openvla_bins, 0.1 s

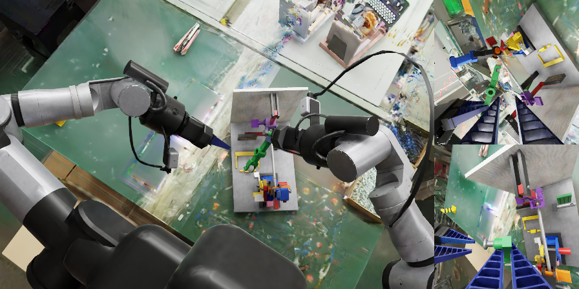R 135 -13 885, -46 -16 87, 84 25 49, 12. L 19 4 898, 73 43 53, -43 -31 85, 25. Camera 1130, 0 -28 -96

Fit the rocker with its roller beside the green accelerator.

143 122 132 135 142 122 0 119 123 132 108 122 121 65
